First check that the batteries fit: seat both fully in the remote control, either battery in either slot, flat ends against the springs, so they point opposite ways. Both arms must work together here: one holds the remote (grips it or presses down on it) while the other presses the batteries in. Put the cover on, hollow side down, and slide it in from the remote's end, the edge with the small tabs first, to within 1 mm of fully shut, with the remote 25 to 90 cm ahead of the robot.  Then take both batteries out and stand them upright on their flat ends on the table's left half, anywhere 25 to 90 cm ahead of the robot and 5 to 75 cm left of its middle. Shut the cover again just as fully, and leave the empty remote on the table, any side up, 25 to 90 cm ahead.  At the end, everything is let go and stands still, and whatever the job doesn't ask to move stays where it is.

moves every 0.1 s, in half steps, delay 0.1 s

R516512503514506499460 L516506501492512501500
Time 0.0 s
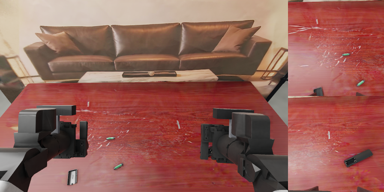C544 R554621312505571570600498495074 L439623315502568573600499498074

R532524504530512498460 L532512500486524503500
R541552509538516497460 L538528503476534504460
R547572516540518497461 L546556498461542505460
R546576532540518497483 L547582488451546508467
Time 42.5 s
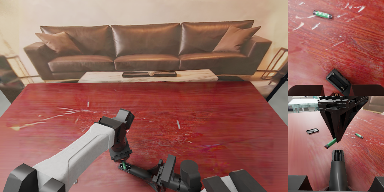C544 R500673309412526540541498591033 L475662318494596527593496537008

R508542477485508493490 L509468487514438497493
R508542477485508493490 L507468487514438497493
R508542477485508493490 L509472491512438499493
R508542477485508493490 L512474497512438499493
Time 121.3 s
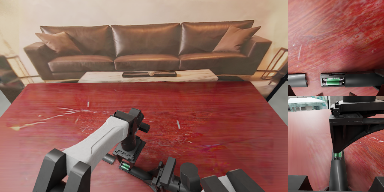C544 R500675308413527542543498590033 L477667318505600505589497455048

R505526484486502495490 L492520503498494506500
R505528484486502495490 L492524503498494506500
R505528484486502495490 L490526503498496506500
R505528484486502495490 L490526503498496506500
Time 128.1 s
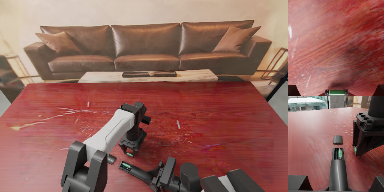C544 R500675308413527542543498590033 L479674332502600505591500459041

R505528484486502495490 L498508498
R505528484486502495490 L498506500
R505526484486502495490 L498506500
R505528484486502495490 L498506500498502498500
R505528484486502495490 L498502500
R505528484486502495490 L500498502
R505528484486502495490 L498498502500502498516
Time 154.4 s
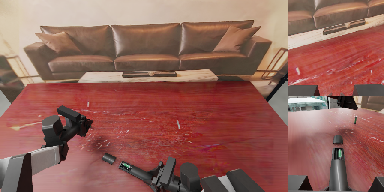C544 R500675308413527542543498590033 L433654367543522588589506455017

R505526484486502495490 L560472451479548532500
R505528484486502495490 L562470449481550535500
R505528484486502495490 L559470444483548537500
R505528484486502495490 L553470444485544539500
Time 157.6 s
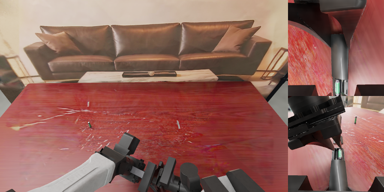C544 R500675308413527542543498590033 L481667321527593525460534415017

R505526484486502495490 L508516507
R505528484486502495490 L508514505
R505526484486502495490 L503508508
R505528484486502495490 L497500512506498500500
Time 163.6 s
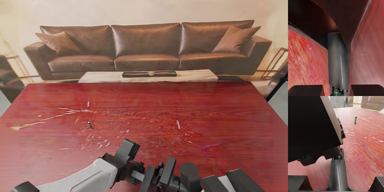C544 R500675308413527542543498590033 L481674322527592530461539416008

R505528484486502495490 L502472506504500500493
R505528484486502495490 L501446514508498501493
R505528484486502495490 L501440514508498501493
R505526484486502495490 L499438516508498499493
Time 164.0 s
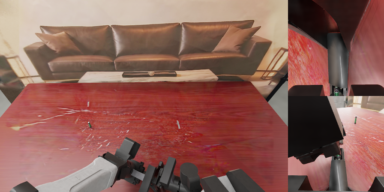C544 R500675308413527542543498590033 L481672322526592528461536415008

R505528484486502495490 L496424520508496495493
R505528484486502495490 L496408524507496490493
R505528484486502495490 L491418535498488480493
R505528484486502495490 L487438541488482471493
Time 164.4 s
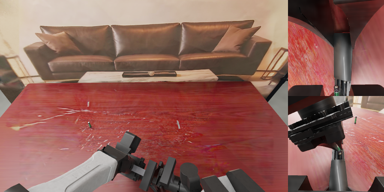C544 R500675308413527542543498590033 L481666323527593525462534414008

R505526484486502495490 L485454541483478465493
R505526484486502495490 L487472535479476460493
R505528484486502495490 L494488532475476458493
R505526484486502495490 L496490532477476456493
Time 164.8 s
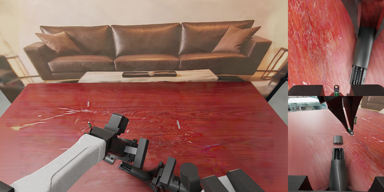C544 R500675308413527542543498590033 L477658332541588522479533408008

R505528484486502495490 L498484546484476453493
R505528484486502495490 L501476558492476449493
R505528484486502495490 L501474562496476450493
R505528484486502495490 L501476562498476450493
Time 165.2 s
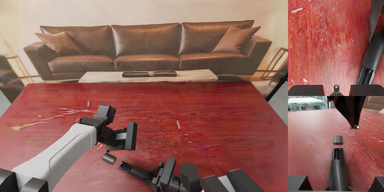C544 R500675308413527542543498590033 L475657338555581520496527404008

R505528484486502495490 L501486558498474450493
R505526484486502495490 L501496558498472450493
R505526484486502495490 L499494564504472448493
R505526484486502495490 L499490570508472448493
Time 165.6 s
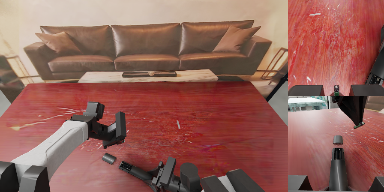C544 R500675308413527542543498590033 L473657343569569524515519403008

R505528484486502495490 L497490570512472451493
R505528484486502495490 L495492570512470451493
R505526484486502495490 L495492570514470453493
R505526484486502495490 L493490570518470453493
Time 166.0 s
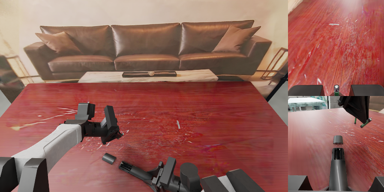C544 R500675308413527542543498590033 L471657351578552535533514407008

R505528484486502495490 L491488569522472456493
R505528484486502495490 L489484569523472458493
R505526484486502495490 L487482569525470460493
R505526484486502495490 L483478569527468462493
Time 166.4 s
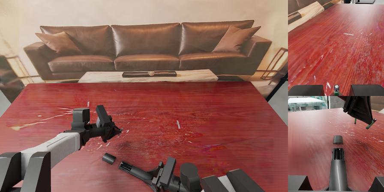C544 R500675308413527542543498590033 L469660359580533550551508414008

R505528484486502495490 L483476565529468462493
R505528484486502495490 L479474563531466462493
R505526484486502495490 L485476559533466462493
R505528484486502495490 L489474557535464463493
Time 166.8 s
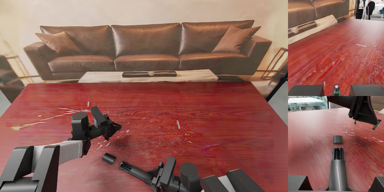C544 R500675308413527542543498590033 L468661366578517560561504421008

R505528484486502495490 L487464563539464463493
R505528484486502495490 L483454569543464463493
R505526484486502495490 L475464562538472473493
R505526484486502495490 L471468558533480483493
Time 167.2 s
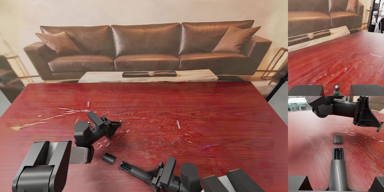C544 R500675308413527542543498590033 L466666373570500572572501430008

R505528484486502495490 L477472538527488490493
R505528484486502495490 L482480521520490496493
R505528484486502495490 L483494507512492497493
R505528484486502495490 L484502501508492497493
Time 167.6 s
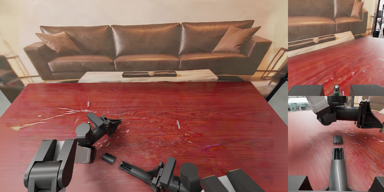C544 R500675308413527542543498590033 L465667378568493573574502432008

R505526484486502495490 L484506497506492496493
R505526484486502495490 L484506495504490496493
R505528484486502495490 L484502495506490496493
R505528484486502495490 L484504495506492496493
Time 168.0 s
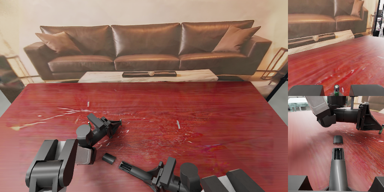C544 R500675308413527542543498590033 L465669377568494573574501432008

R505526484486502495490 L484506495504492496493
R505526484486502495490 L484510495504492496493
R505528484486502495490 L484510495504492496493
R505528484486502495490 L484502497504492496493
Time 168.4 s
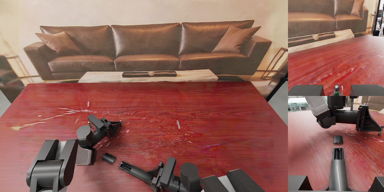C544 R500675308413527542543498590033 L466671377568494573574501432008

R505528484486502495490 L484498497504492496493
R505528484486502495490 L484498497504492498493
R505526484486502495490 L484498497504492498493
R505526484486502495490 L484498497504492498493
R505528484486502495490 L484498497504492498493
R505526484486502495490 L484498497504492498493
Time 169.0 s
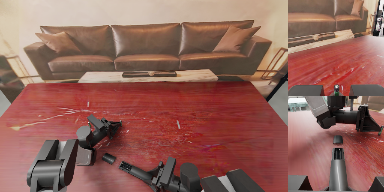C544 R500675308413527542543498590033 L465671377568494573574501432008

R505526484486502495490 L486498499504492498493
R505528484486502495490 L488498501502492498493
R505528484486502495490 L492498501
R505528484486502495490 L496498502
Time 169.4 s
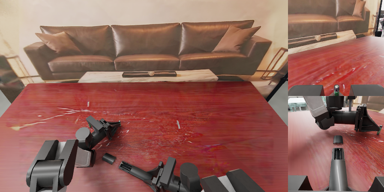C544 R500675308413527542543498590033 L464671376566493575575502434008

R505526484486502495490
R505528484486502495490
R505528484486502495490
R505526484486502495490
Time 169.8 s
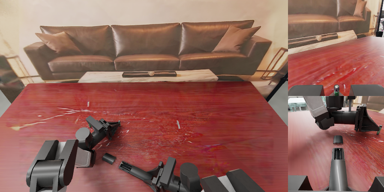C544 R500675308413527542543498590033 L464671377565493576576502435008

R505526484486502495490 L498498500500500498514
R505528484486502495490 L500498498500500498513
R505528484486502495490 L500498498500500498527
R505528484486502495490 L502498498500500498511
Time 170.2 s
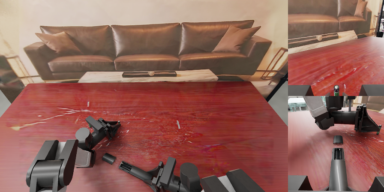C544 R500675308413527542543498590033 L463671376564493576576500435027

R505526484486502495490 L500496500502500498508
R505526484486502495490 L500494502504500500500
R505526484486502495490 L502496502
R505528484486502495490 L500496502
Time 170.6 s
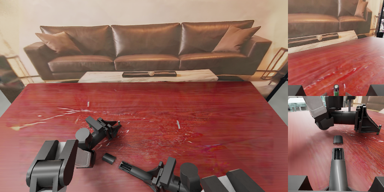C544 R500675308413527542543498590033 L463671376564492576576500436034

R505528484486502495490
R505526484486502495490
R505526484486502495490 L502496502
R505528484486502495490 L502496502
R505528484486502495490
R505528484486502495490
R505528484486502495490
R505526484486502495490
R505526484486502495490
R505526484486502495490
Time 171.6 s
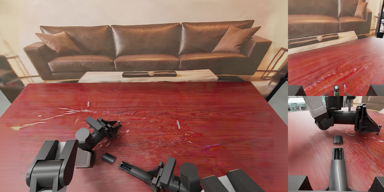C544 R500675308413527542543498590033 L463670376564492576577501436034

R505528484486502495490
R505528484486502495490
R505526484486502495490 L498472502500498500500
R505528484486502495490 L494446504498496498500
R505528484486502495490 L494432498498498498500
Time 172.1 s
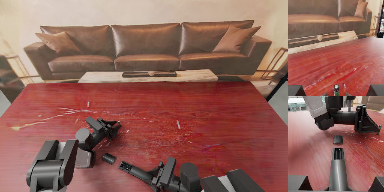C544 R500675308413527542543498590033 L463671376564492576577500436034

R505528484486502495490 L496418494498500498500
R505528484486502495490 L496406494502502500500
R505528484486502495490 L494408494
R505526484486502495490 L494424479494510506500
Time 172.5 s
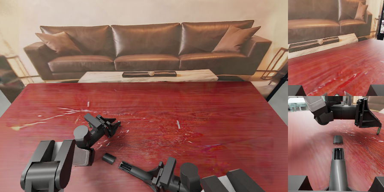C544 R500675308413527542543498590033 L463663376564491577577501436034

R505526484486502495490 L495442467485518511500
R505528484486502495490 L497446466480526519521
R505528484486502495490 L501446466480534525521
R505528484486502495490 L505456462480538527509
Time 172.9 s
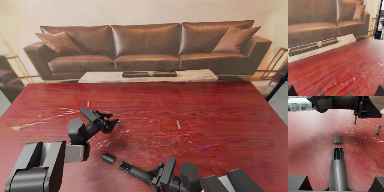C544 R500675308413527542543498590033 L461656375567497574574502433051

R505528484486502495490 L507462458480540527500
R505526484486502495490 L508470450480540527500
R505526484486502495490 L508474446480538525500
R505528484486502495490 L508476444480536523500
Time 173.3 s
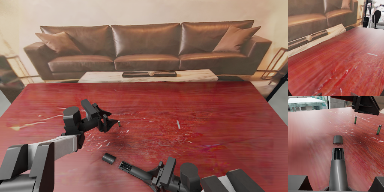C544 R500675308413527542543498590033 L460654373577513563563505422053

R505528484486502495490 L507472442482536523500
R505528484486502495490 L505482442480534521500
R505526484486502495490 L503494440480534519500
R505528484486502495490 L509498437480532521500
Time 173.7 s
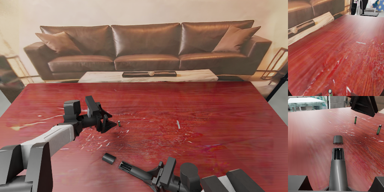C544 R500675308413527542543498590033 L461655369582527550550506414053

R505528484486502495490 L515504433478534522500
R505526484486502495490 L514510429478534524500
R505526484486502495490 L510518427476536526500
R505528484486502495490 L508524418474538530500
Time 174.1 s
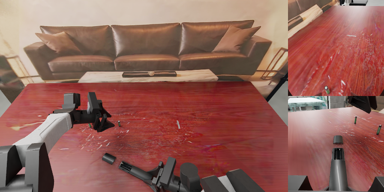C544 R500675308413527542543498590033 L460652366584539538537509408053

R505528484486502495490 L509526414473540534500
R505526484486502495490 L509524408475542536500
R505526484486502495490 L507520404477542538500
R505528484486502495490 L503516406481544541500
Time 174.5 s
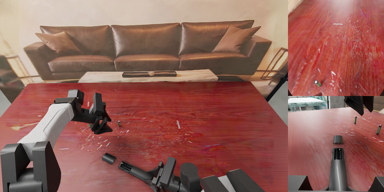C544 R500675308413527542543498590033 L460654360581554521520508402053

R505528484486502495490 L499512412485544541500
R505528484486502495490 L496496417491544541500
R505528484486502495490 L494484421497544542500
R505526484486502495490 L492492419497544542500
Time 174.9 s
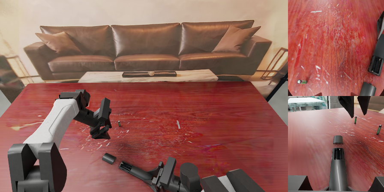C544 R500675308413527542543498590033 L460656351572570504500506400053

R505528484486502495490 L490500417495544542500
R505528484486502495490 L491496429503544542500
R505528484486502495490 L491488441511542543500
R505528484486502495490 L490476449519544540500
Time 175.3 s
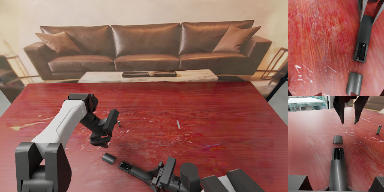C544 R500675308413527542543498590033 L459662343556582489479501402053

R505528484486502495490 L487468457525544538500
R505526484486502495490 L489478467524534530500
R505528484486502495490 L488492475522526522500
R505528484486502495490 L493492489519516512500
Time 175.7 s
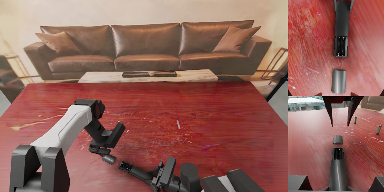C544 R500675308413527542543498590033 L458664334539590483462499408053

R505528484486502495490 L498498498515510507500
R505528484486502495490 L503494508514508503500
R505528484486502495490 L506494506510506501500
R505528484486502495490 L508494503508506501500
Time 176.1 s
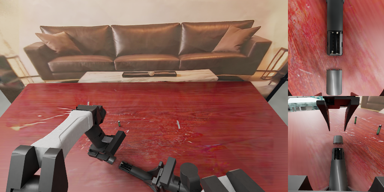C544 R500675308413527542543498590033 L456668332535592484458499409053

R505528484486502495490 L508498497504506500500
R505526484486502495490 L507500492
R505528484486502495490 L507502492500504500500
R505528484486502495490 L505508492
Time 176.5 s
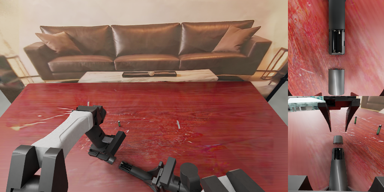C544 R500675308413527542543498590033 L456669333535593485458501409053

R505526484486502495490 L503512492498502498500
R505528484486502495490 L501514490
R505528484486502495490 L503510490
R505526484486502495490 L505508488
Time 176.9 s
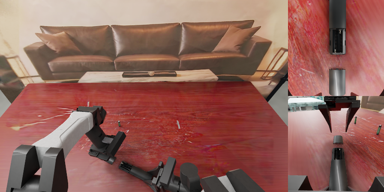C544 R500675308413527542543498590033 L457670334535593486458502409053

R505528484486502495490 L505506488
R505528484486502495490 L505506488
R505526484486502495490 L505506488
R505528484486502495490 L505506488
R505528484486502495490 L505506488
R505528484486502495490 L505506488
R505526484486502495490 L505504488
R505526484486502495490 L505504488
R505528484486502495490 L505504490
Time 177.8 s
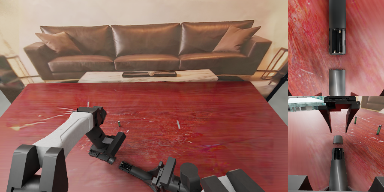C544 R500675308413527542543498590033 L457671334535593485457502410053

R505526484486502495490 L505504490
R505528484486502495490 L505502490
R505528484486502495490 L505502490
R505526484486502495490 L505502490
R505528484486502495490 L505502490
R505528484486502495490 L505502490
R505526484486502495490 L505502490
R505528484486502495490 L505502492
R505528484486502495490 L504500494
R505528484486502495490 L504498496
R505526484486502495490 L502498496
R505526484486502495490 L502498496
R505528484486502495490 L502498496
R505528484486502495490 L504498496
R505528484486502495490 L504498496
R505528484486502495490 L502498496
R505528484486502495490 L502498496
R505528484486502495490 L502498498
R505526484486502495490 L504498498
R505528484486502495490 L504496498
R505528484486502495490 L516488499502500496500
R505526484486502495490 L528480498506502496500
R505528484486502495490 L531496494502502498500
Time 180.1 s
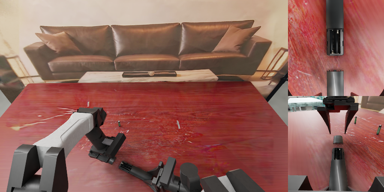C544 R500675308413527542543498590033 L457672333535592484457501410053

R505528484486502495490 L533510493498502498500
R505528484486502495490 L526510498
R505526484486502495490 L516514501
R505526484486502495490 L504520502498494498500
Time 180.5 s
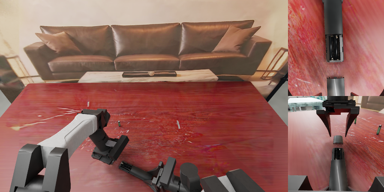C544 R500675308413527542543498590033 L460673332534592483454501411053

R505528484486502495490 L498522502498494498500
R505528484486502495490 L498520504498494498500
R505528484486502495490 L500518502500494498500
R505528484486502495490 L500516500498494498500
